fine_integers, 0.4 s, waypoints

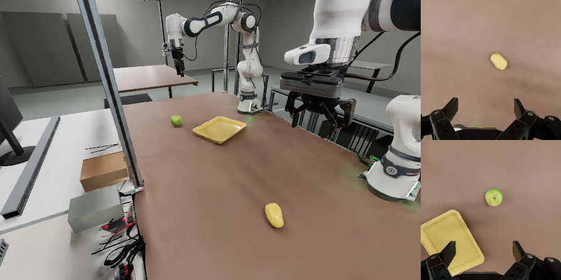R 561 -541 360, -6 4 -100, -3 -100 -4, 84. L 527 451 387, -8 0 -100, 29 -96 -2, 84. Camera 964 732 624, -38 -78 -50, -90 44 -1
56131,-54120,36015,-31023,440,883,8420,52658,45102,38684,-30969,-4562,1322,8420

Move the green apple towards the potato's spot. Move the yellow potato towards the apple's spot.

59976,-55028,19793,-31300,-884,315,8420,53576,42647,20674,-29020,-11954,448,8420
